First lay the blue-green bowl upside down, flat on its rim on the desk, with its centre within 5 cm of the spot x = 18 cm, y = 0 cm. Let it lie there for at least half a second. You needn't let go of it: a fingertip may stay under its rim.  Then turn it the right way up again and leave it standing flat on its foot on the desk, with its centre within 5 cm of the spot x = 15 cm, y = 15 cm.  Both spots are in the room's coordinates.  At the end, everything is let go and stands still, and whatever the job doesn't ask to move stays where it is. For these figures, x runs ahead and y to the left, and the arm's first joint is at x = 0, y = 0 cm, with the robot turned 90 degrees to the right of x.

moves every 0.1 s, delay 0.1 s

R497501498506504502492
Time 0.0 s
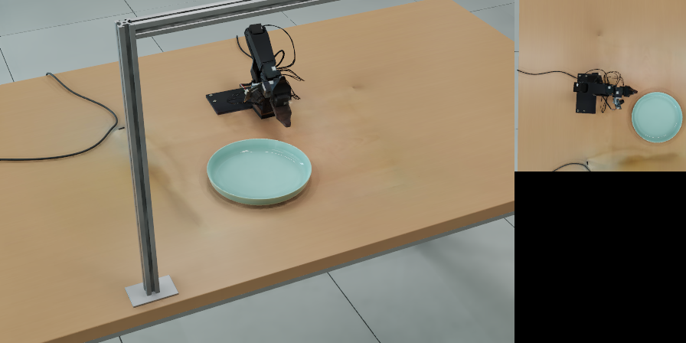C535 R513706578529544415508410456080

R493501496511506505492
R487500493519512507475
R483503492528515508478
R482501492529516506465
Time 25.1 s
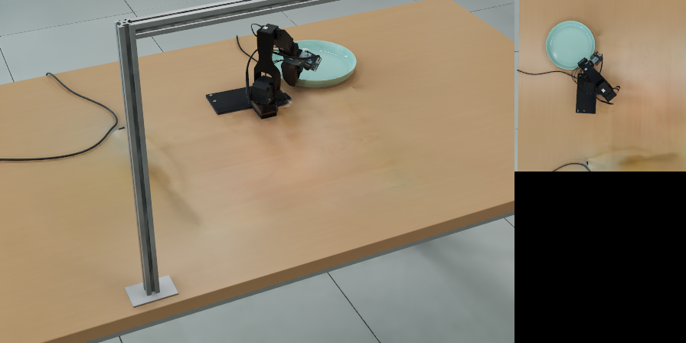C535 R519717636514594530544467583016

R499487497502500499507
R499479498505500497506
R500473499508500496500
R501472500510500495500
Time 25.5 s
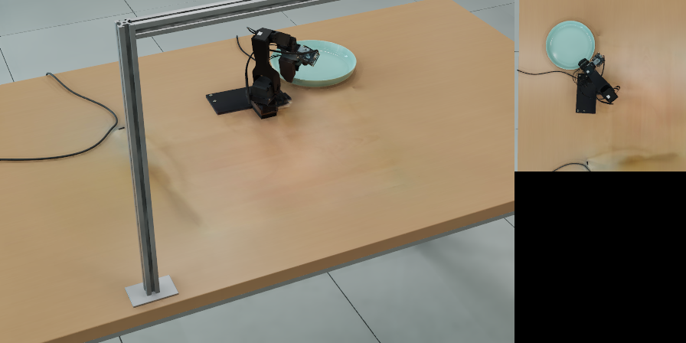C535 R517712634513595530544468584026

R501473500510500495500
R500480501508500496500
R501485501507500497500
R501492501504500498500
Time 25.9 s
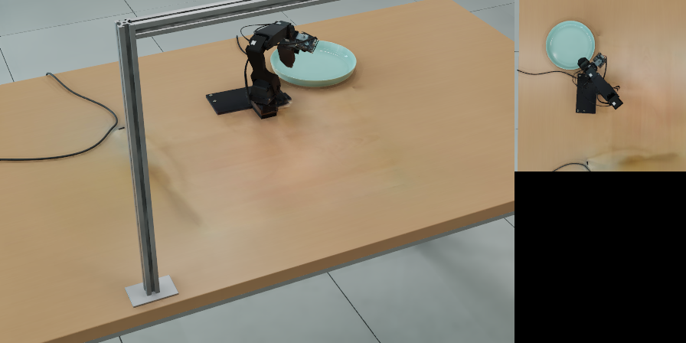C535 R517704633517591537542459581027

R501495502504500498500
R501497501503500499500
R501497501
R501497502503500499500
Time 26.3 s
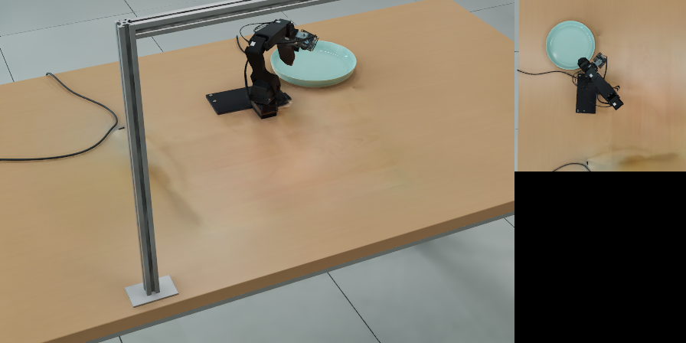C535 R517703633517591538542458581027

R501497502503500499500
R501497501
R501497501
R501497502503500499500
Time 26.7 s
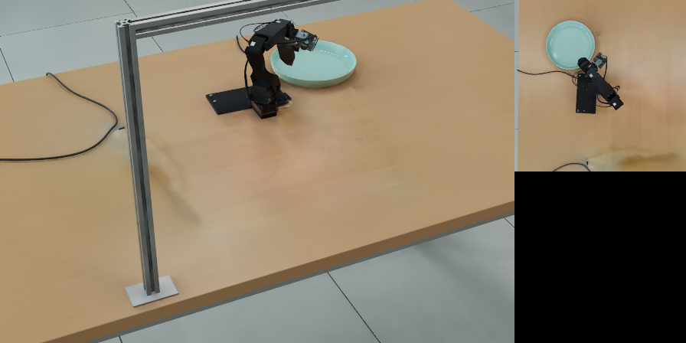C535 R517703633517591538542458581027

R501497502503500499500
R501497501
R501497501
R501497502503500499500
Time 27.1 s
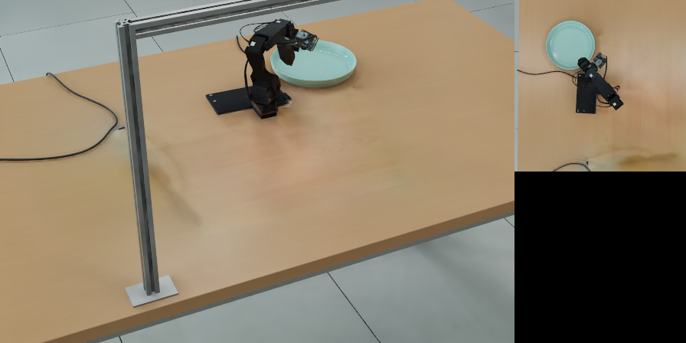C535 R517703633517591538542458581027

R501497502503500499500
R501497501
R501497501503500499500
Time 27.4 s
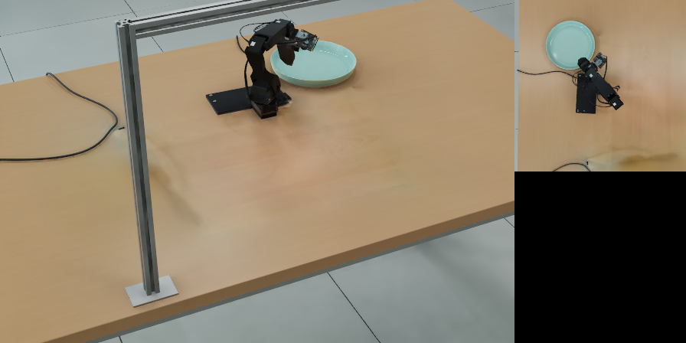C535 R517703633517591538542458581027

R501497502503500499500
R501497502503500499500
R501497501503500499500
R501497501
R501497502503500499500
R501497501
R501497501
done
